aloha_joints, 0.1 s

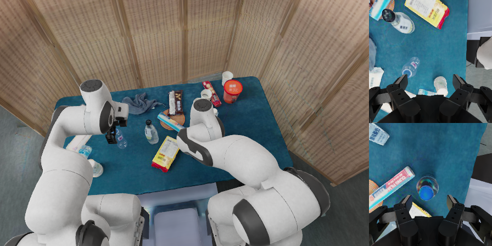R joints 12 -27 10 -162 6 136 47, 325 -123 185, 0 0 -100, -97 -26 0, 65. L joints 1 -40 -1 -153 1 112 44, 331 253 307, -1 2 -100, -100 -1 1, 85. Camera -142 -26 1190, 50 -3 -87, -5 -100 1
[0.014, -0.698, -0.013, -2.666, 0.011, 1.955, 0.776, 1.00, 0.213, -0.464, 0.175, -2.833, 0.108, 2.376, 0.819, 0.76]

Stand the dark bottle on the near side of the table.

[0.014, -0.698, -0.013, -2.666, 0.011, 1.955, 0.776, 1.00, 0.208, -0.370, 0.177, -2.831, 0.102, 2.459, 0.815, 0.76]
